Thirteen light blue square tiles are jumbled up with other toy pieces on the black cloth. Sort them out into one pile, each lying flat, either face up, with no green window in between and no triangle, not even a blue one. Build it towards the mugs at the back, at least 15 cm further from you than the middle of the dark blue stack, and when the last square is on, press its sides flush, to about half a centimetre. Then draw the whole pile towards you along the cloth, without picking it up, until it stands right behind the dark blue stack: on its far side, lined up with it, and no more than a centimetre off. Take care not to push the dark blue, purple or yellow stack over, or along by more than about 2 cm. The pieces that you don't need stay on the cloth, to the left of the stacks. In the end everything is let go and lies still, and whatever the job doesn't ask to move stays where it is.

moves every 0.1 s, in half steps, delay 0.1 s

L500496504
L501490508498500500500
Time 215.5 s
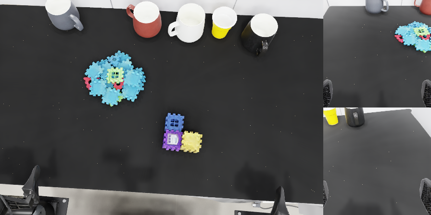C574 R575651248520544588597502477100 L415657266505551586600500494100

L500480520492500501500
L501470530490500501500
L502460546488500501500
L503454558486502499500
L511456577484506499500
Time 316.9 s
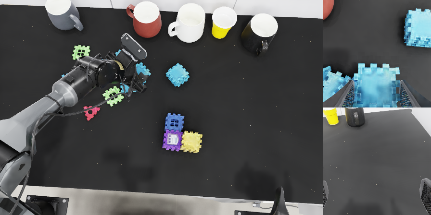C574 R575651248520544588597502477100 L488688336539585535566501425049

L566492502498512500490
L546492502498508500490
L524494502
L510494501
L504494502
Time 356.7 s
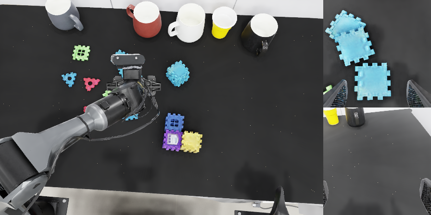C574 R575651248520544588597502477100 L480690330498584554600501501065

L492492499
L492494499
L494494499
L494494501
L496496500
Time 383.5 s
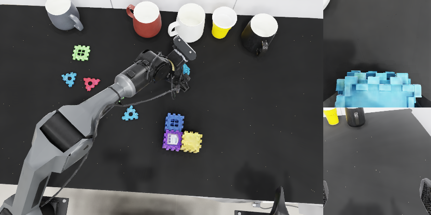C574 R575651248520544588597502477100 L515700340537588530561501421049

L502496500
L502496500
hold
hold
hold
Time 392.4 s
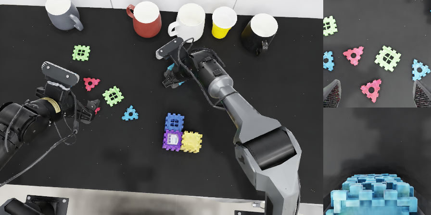C574 R511700340477593530580500560050 L448666310523583551590501457080

R504502500498500500492
R504502496498504500490
R503502494498508500490
R503502488498516500490
R502502480498522500490
R503502470498530500490
R503504464496534498490
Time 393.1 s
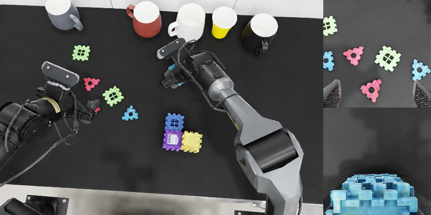C574 R512700339480592533585500552050 L448666310523583551590501457080

R500504458496540500490
R500504456496542500490
R500504452498546500490
R500504452498548500490
R500502450498548500490
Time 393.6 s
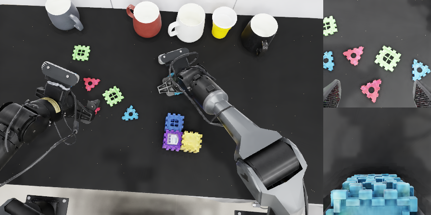C574 R512700331490592537596500527050 L448666310523583551590501457080

R502502450498546502490
R502502450498544500490
R504502449496542500490
R504504453496538500490
R504502453496534500490
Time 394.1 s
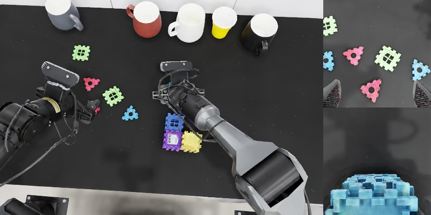C574 R511700322500592539600501497050 L448666310523583551590501457080

R504502459498526498490
R503502464498520498490
R504502472498512498490
R504502478498508498490
R505502484498506498490
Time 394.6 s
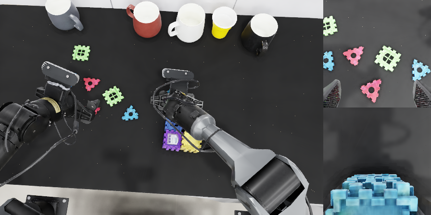C574 R511700318503592539599502488050 L448666310523583551590501457080

R505502488
R503502490
R503502490
R503502490
R503502492
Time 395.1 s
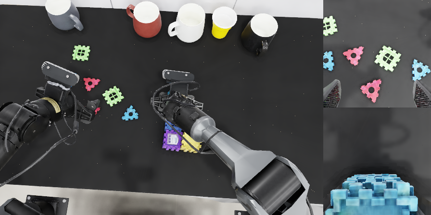C574 R511700317504592539599501487050 L448666310523583551590501457080

R503502494
R504502496
hold
hold
hold
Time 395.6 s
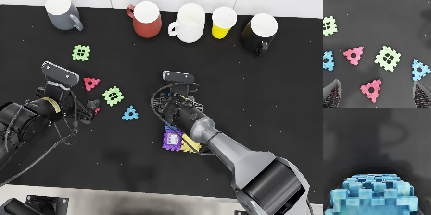C574 R511700316504592539599501486050 L448666310523583551590501457080

hold
R502500500498500498540
R502500500498500498540
R500500502500500500528
R496500504500498502509
R494500505
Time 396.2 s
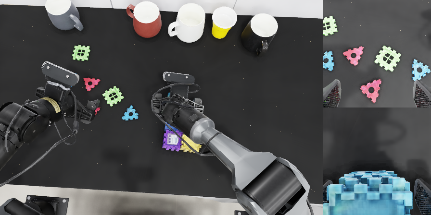C574 R512700315506592538599500486087 L448666310523583551590501457080

R496500504
R496500504
R496474504
R496448504
R495406507
R493366511504498504500
R499340512510496505500
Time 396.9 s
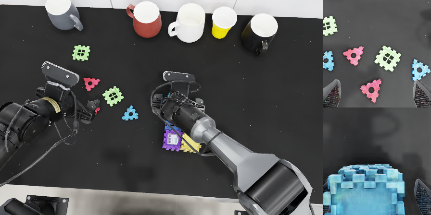C574 R512693314508594534599497486088 L448666310523583551590501457080

R511338507512494505500
R561370487518488504500
R608398472522482504500
R641422462528478504500
R647434461530474503500
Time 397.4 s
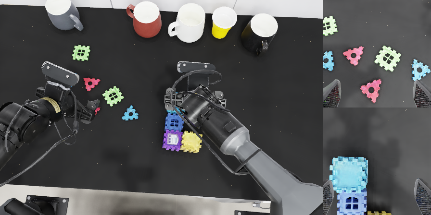C574 R531670307504591542600498494088 L448666310523583551590501457080

R628442469531474505500
R608446474529476506500
R573454486524482504500
R552460493522486502500
R524466504518492502500
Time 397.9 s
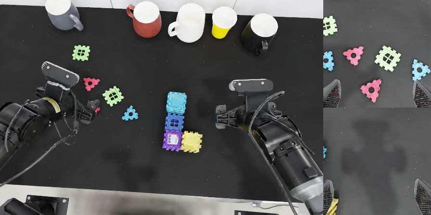C574 R550666300497587550600500506088 L448666310523583551590501457080

R511470511514494503500
R501472514512496503500
R499472514512498503500
R499472516512500503500
R499472516512500501500
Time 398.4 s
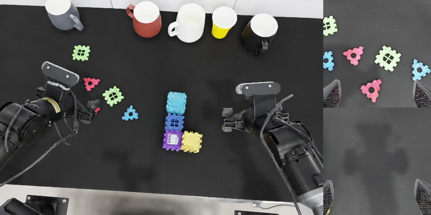C574 R551665300495586551600501508088 L448666310523583551590501457080

R501474514512500501500
R501478512510500501500
R501484508506500501500
R501492506
hold
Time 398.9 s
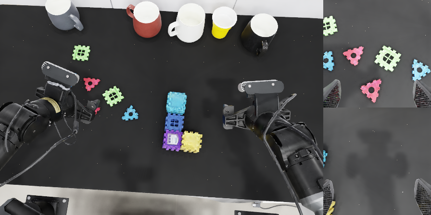C574 R551662301494583555600502508088 L448666310523583551590501457080

hold
hold
hold
hold
hold
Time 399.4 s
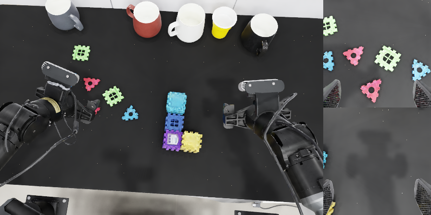C574 R551662301494583555600501508088 L448666310523583551590501457080

hold
hold
hold
hold
hold
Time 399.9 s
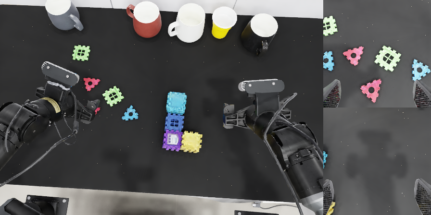C574 R551662301494583555600501508088 L448666310523583551590501457080

hold
hold
hold
hold
hold
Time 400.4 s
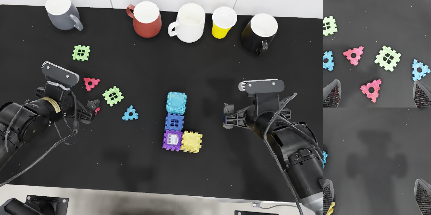C574 R551662301494583555600501508088 L448666310523583551590501457080

done
